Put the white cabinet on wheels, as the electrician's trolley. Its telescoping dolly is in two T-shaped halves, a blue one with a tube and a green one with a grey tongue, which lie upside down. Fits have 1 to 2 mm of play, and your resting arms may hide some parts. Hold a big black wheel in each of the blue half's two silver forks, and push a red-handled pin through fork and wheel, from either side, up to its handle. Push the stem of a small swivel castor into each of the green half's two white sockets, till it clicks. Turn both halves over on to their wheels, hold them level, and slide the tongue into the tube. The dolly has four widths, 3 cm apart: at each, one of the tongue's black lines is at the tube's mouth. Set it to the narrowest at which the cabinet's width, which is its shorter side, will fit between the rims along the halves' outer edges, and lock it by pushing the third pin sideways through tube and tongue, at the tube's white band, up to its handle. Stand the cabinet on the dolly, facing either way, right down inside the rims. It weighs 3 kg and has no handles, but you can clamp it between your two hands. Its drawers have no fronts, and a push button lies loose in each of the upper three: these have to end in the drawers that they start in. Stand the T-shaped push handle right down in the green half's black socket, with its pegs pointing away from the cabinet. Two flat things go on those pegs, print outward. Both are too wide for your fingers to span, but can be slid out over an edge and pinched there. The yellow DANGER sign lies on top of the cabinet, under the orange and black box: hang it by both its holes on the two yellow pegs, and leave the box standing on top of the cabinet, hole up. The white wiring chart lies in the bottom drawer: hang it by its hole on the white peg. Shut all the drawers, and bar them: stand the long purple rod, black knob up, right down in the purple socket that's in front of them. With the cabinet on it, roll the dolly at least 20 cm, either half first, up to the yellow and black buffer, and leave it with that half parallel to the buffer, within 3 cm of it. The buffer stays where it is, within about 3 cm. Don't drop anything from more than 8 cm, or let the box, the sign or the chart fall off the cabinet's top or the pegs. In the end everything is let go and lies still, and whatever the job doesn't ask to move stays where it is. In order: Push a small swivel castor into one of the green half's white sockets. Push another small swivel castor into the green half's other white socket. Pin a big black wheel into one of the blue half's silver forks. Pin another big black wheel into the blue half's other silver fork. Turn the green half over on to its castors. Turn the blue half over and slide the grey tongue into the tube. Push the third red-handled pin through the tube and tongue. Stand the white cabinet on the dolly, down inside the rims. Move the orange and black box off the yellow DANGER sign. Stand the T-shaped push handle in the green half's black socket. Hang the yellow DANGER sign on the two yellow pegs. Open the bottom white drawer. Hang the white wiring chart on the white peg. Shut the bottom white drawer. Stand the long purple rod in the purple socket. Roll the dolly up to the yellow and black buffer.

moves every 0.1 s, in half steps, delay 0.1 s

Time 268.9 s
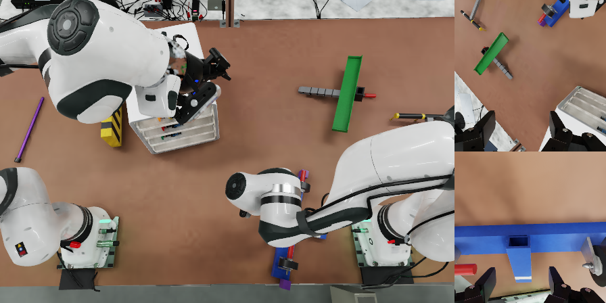C569 R554738279551585489524498597070e607599286 L496636341543584532428553455070e361593266

R498500494
R498498496
hold
hold
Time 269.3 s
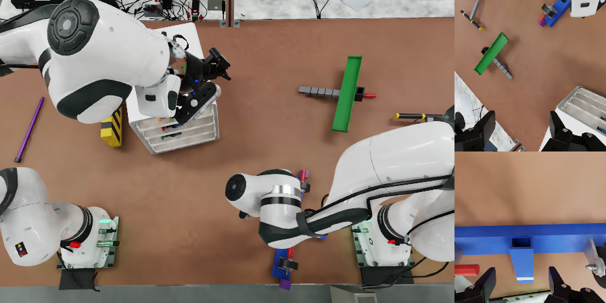C569 R554738278551585488524499597070e607599286 L496636341543584532428553455070e361593266

hold
hold
hold
hold
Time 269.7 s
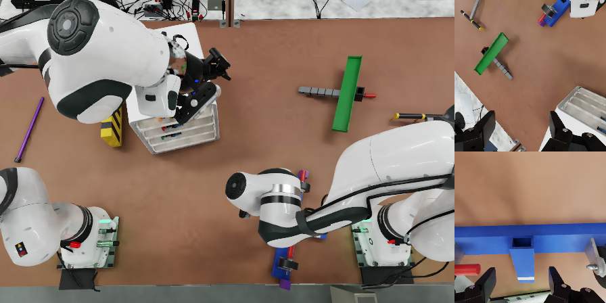C569 R554738278551585487525500597070e607599286 L496636341543584532428553455070e361593266

R512522496
R522540492
R530552490
R534554490
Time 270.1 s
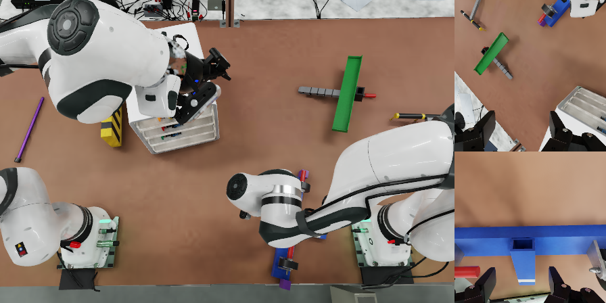C569 R555740277550585487525500597070e606599287 L496636341543584532428553455070e361593266

R530548492
R524538496
R520530500
R518524504506496500500
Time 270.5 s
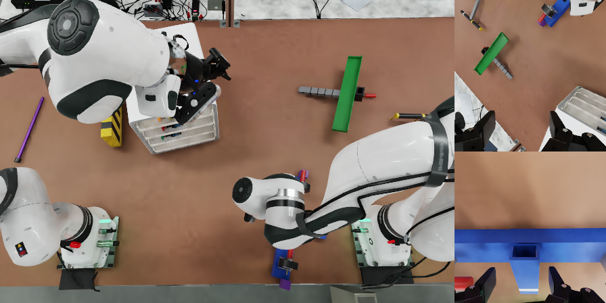C569 R559747275551585485525502597070e604601288 L496636341543584532428553455070e361593266

R516522506508496500500
R518522506508496500500
R518522508508496498500
R518522508508496498500
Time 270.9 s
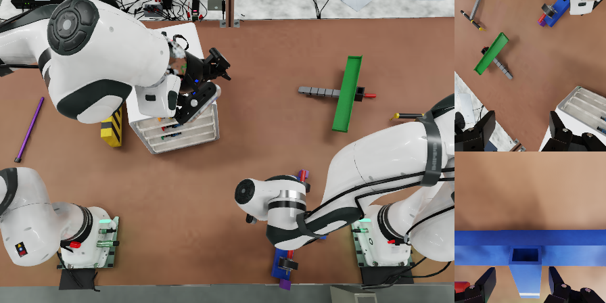C569 R560750274551585484525503597070e603601289 L496636342543584532428553455070e361593266

R514518510508496498500
R510514510508496500500
R508510512510496500500
R508508512510496500500
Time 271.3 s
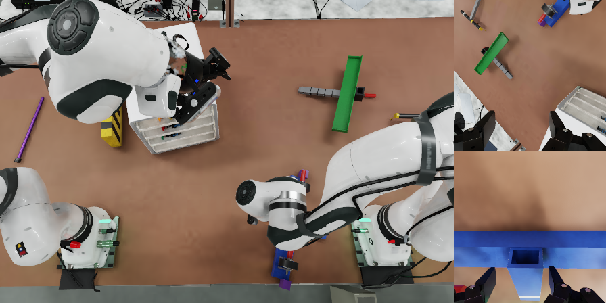C569 R561751274551584484525503597070e602602290 L496636342543584532428553455070e361593266

R508506512510496500460
R508506512510498500460
R506506510508498500460
R504504506506500500460
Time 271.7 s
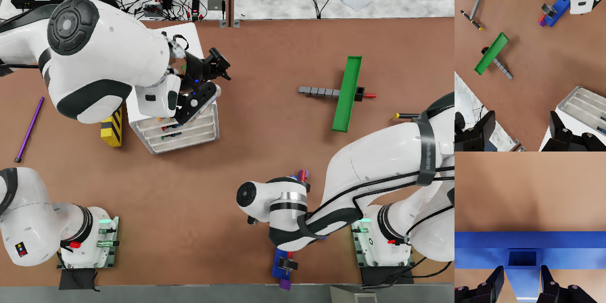C569 R562752275551585486524501597045e602602290 L496636342543584532428553455070e361593266

R504502504504500500461
R504502504504500500461
R504502504504500500461
R502502504
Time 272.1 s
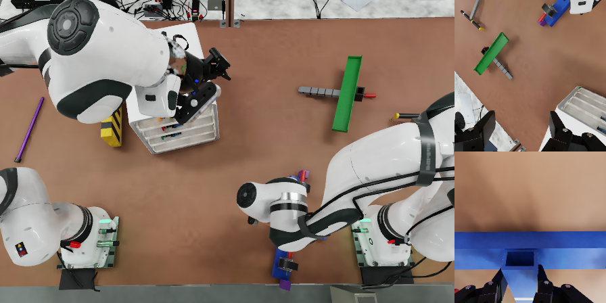C569 R562752275551585487523501597039e603601289 L496636341543584532428553455070e361593266

R504502504
R504502504
R504502504
R502502504
R504502504
R502502504
R504502504
R504502504
R504502504
R502502504
R502502504
R502472504
R502442504
R498404504496498506490
R494368506492496510490
R458342518474490532490
R428332533462484550490
R406346549453480564490
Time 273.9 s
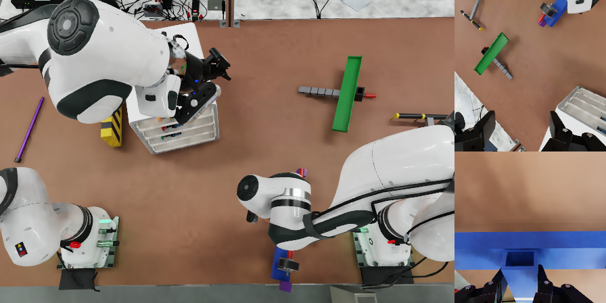C569 R557741275545587482521509597039e610598284 L496636341543584532428553455070e361593266

R399364557451480570490
R403384557453478574490
R404398553455478578490
R410404551461478584490
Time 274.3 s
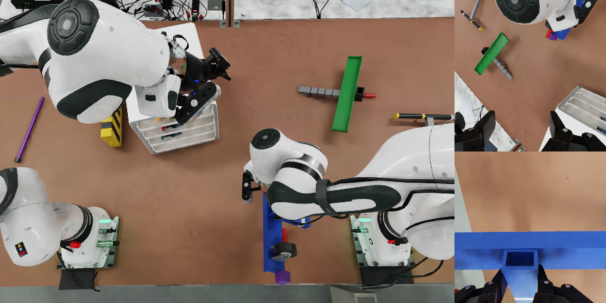C569 R543724284517592464503536593039e623593278 L496636341543584532428553455070e361593266

R418404549465478586490
R434402547471480590490 L530532470512514500500
R450400546477482592490 L561564441524530502500
R468396542483486594490 L591588421540548506506
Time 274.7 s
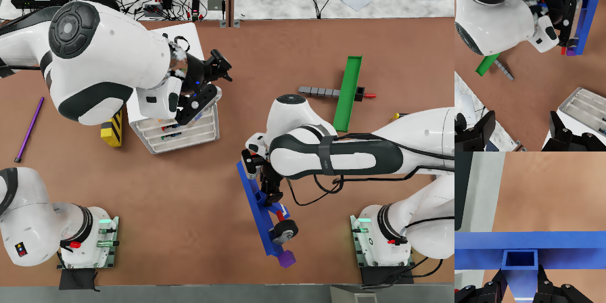C569 R531716292486584447475549584039e627593279 L498637340544583533427555459070e361593266

R482392540487490596490 L607598417548558510506
R500386536489492598490 L603592423554562512510
R512378534491494600490 L595584431556562515505
R520368534495498602490 L571576431560560517508
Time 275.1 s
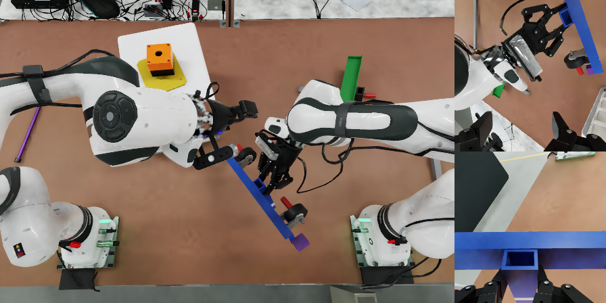C569 R529709299456566439450538578039e632592279 L513650326552576538419558494078e365592266

R524360538499502602490 L551572428562558517500
R514364536501506588490 L521568424564554517507
R504370532503506574490 L499566422564552517500
R492384522503506556490 L471566420564548517505
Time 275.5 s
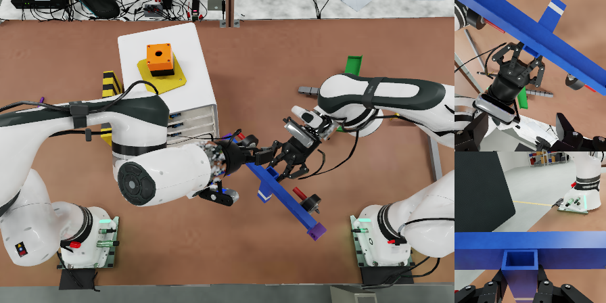C569 R534699305434543438439517577039e638592278 L522662312560568543420547538085e371592265

R482396516502506544490 L451564418566546517500
R480404512502504536490 L437562431568542517500
R480406512500504532490 L430560445572540515500
R484412512500504528490 L456548484562528511500
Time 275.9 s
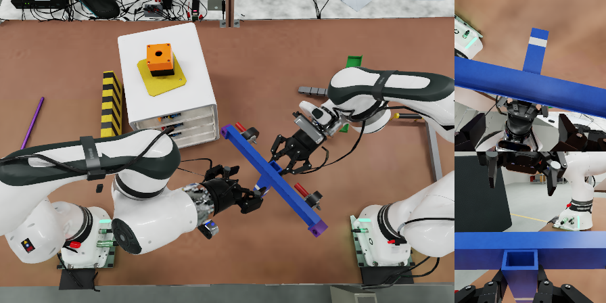C569 R534694307429535439437508578039e640592277 L518675296567559545432522570089e371593257

R484416514500506526490 L484538518548518506500
R486418514500506524490 L508520538530508504500
R486420512500504524490 L522508544516502500500
R486422510500504524490 L532498540510500498500
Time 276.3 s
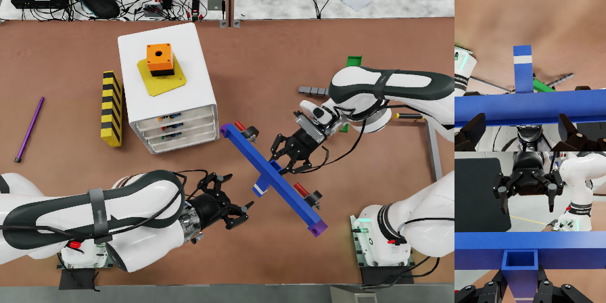C569 R533693307428533439438507578039e640592277 L513683294569552550441502581089e372595249

R486422510500504524490 L538498530
R490432510500504518490 L534498522
R494452508502502512490 L530498516
R498476502502502506490 L526496514
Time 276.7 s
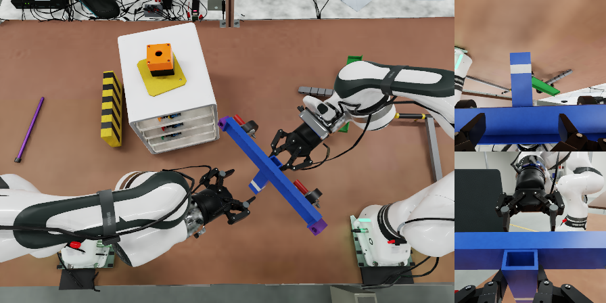C569 R532686309424527440438501579039e642592275 L515684297570551551441500581089e375595250

R498494500 L522492514
R498508498 L520490514
R500514496 L520490514
R500514496 L518492512
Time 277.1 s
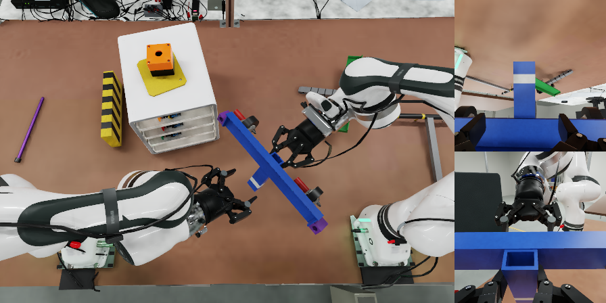C569 R532682309423526441439499579039e644592273 L516684298570551551441500581089e376595251

R498512498 L512498508
R496508500 L506500504
R496506502
R496506502
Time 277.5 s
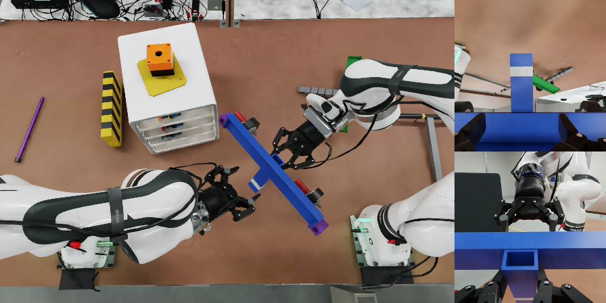C569 R532683308423525441439500579039e644592273 L518683299570550551441500580089e378594252

R496506502
R496506502
R496506502
R496506502
R496504502
R496502502
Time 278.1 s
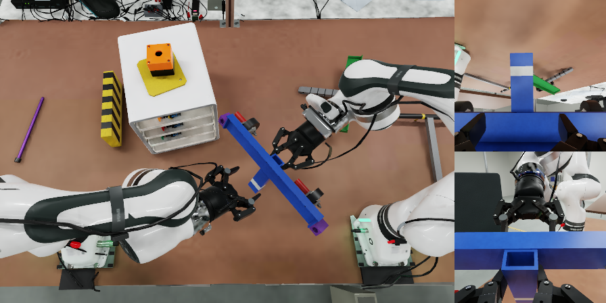C569 R532684308423526441439500579039e644592273 L518684299570550551441500580089e378594253

R496500502
R496498504
R496498504
R498498502
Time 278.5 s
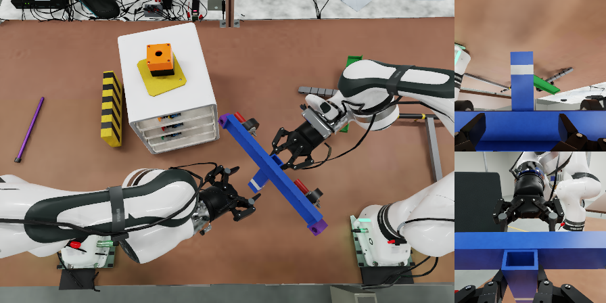C569 R532684308423526441439500579039e643592274 L518684299570550551441500580089e378594253

hold
hold
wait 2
L518514514500498500500
L536526526
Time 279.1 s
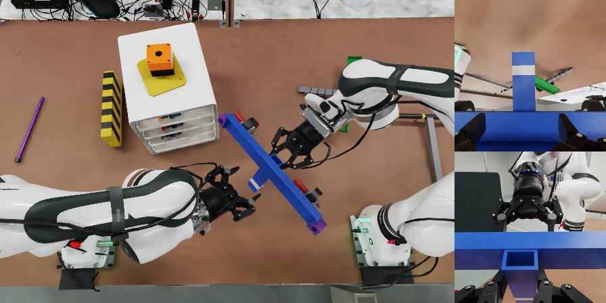C569 R532684309424526441439500579039e643592274 L518684299570550552441500581089e378594253

L550536530
L558546531492498502500
L560548529488498504500
L556546529486498504500
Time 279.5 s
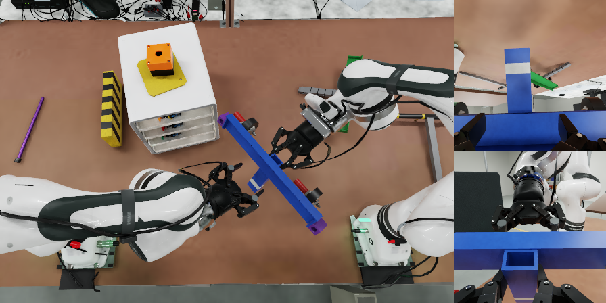C569 R532684309424526441439500579039e643592274 L521685303570547554440497580089e382593258

L550540524488498502500
L544534518490500502500
L538528514492500502500
L534524512492500502500
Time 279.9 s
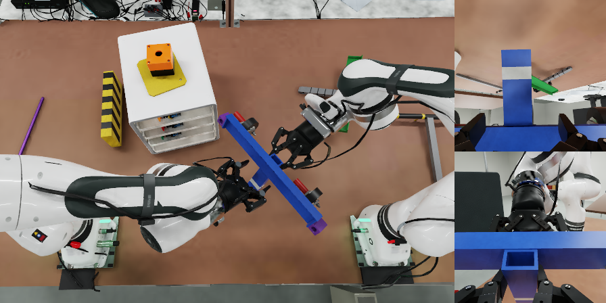C569 R532684309424526441439500579039e643592274 L526689306569549554439499579089e388593266

L532522512494500500500
L530522512494500502500
L528524512494500502500
L524522508494500502500
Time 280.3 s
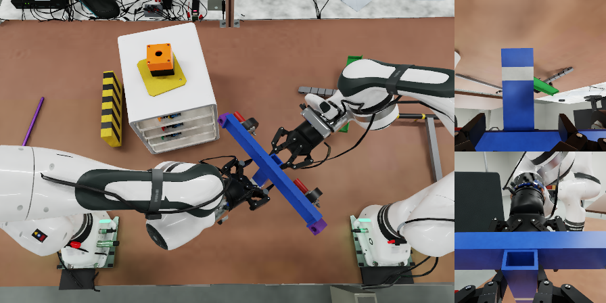C569 R532684309424526441439500579039e643592274 L529691307568549554439499579089e391593270

L520518508494500502500
L516516506494500502500
L516514506
L514514506496500502460
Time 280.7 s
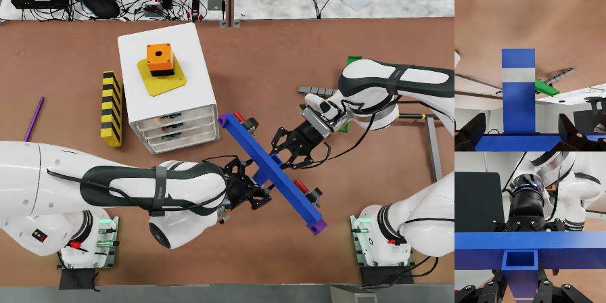C569 R532684309424526441439500579039e643592274 L529691308568550553439500579089e392593272

L514514506496500502460
L512514504496500502460
L510512504496500502460
L506508502498500502460
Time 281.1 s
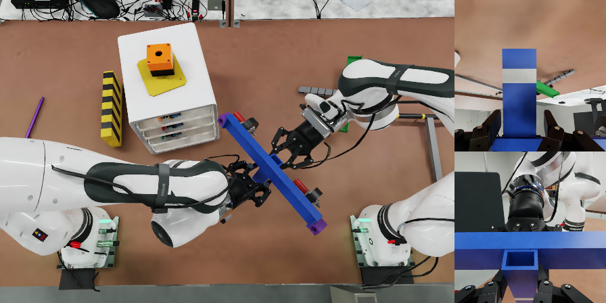C569 R532684309424526441439500579039e643592274 L531692308568551553438500579053e393593273

L504504500500500500460
L500498500500500500461
R500496498 L498496500500500500461
R500496498 L498496500500500500461
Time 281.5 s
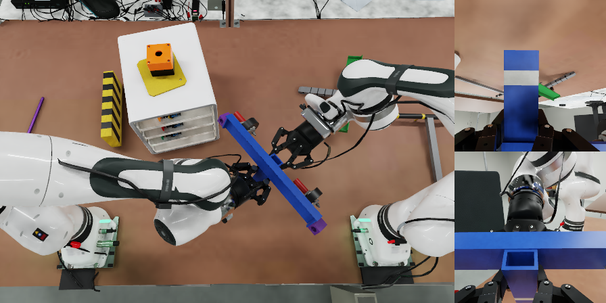C569 R532684309423526441439500579039e643592274 L531694308568552552438501579039e395593275

R500496498 L498496500
R500496498 L498496500
R500496498 L498496500
R500496498 L498496500
R500496498 L498496500
R500496498 L498496500
R500496498 L498496500
R500496498 L498496500
R500496498 L498496500
R500496498 L498496500
R500496498 L498496500
R500496498 L498496500
R500496498498500500531 L498496500
R500496498498500500531 L498496500
R500496498498500500531 L498496500
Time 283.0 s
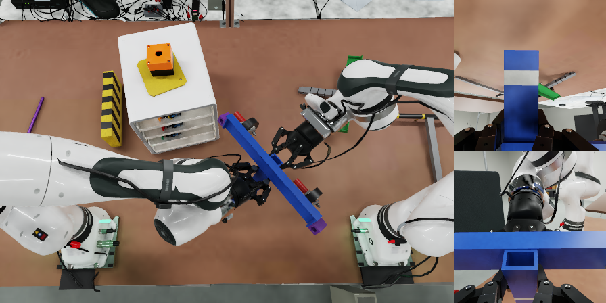C569 R532684309424526441439500579044e643592274 L531694308568552552439501579039e395593275

R500504504500500498522 L500494502
R504516506502504496509 L500492504
R506520504 L502492502
R506520504 L502492502
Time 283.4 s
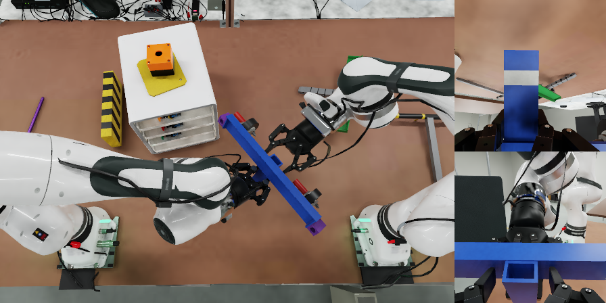C569 R531681308424524440438499578070e643592274 L531694308568553551439501579039e395593275

R506518502 L502492502
R506514500 L502492502
R504508500 L502492502
L502492502
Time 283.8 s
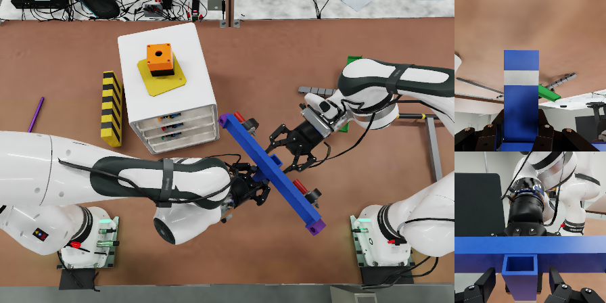C569 R532683309423526441439500579070e643592274 L531694308568553551439501579039e395593275

L500492502
R522492516 L500494500
R544484532 L500494500
R564478547 L498496498
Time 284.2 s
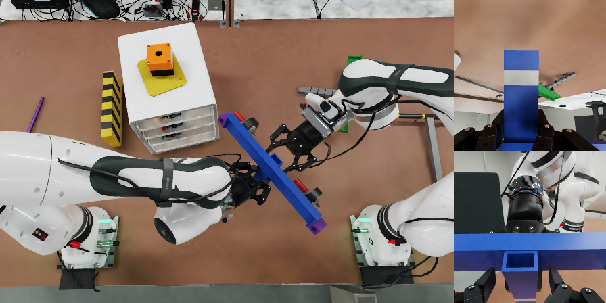C569 R532684310423526442440500580070e643592274 L531694309568552552439501579039e395593275

R578468551 L498496498
R591464567 L498498498
R603466579
R615482597500498490500 L522514540480486490490
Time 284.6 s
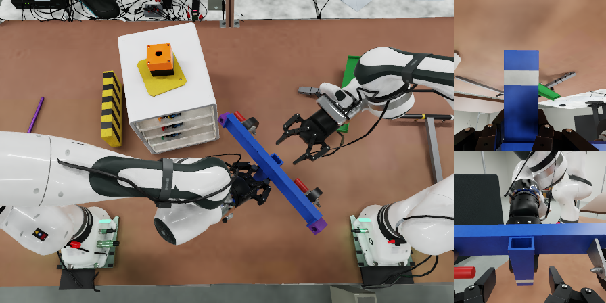C569 R543681318422525443441500580070e645592274 L532693308568552552439501579039e395594275

R621500613500500482500 L543532582460472480490
R621522623500506464500 L571544615440460471490
R617540631500510452500 L595562631430456469490
R611554635501518440495 L609576633424454469490
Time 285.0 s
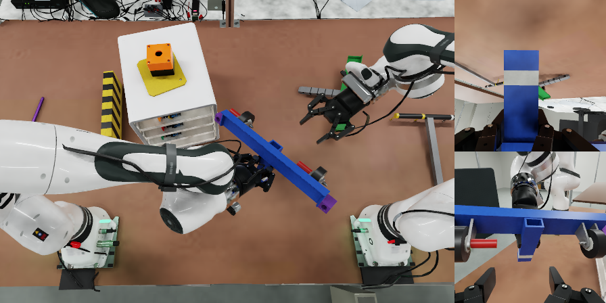C569 R561681335422534447445503583070e647592275 L535692318566552555429519568039e397595281

R609564639501522434495 L613584627420454469490
R607570641503528432494 L609584619420452469490
R609572641505532432500 L603578611422450469490
R609574641507536432500 L595570603424448469490
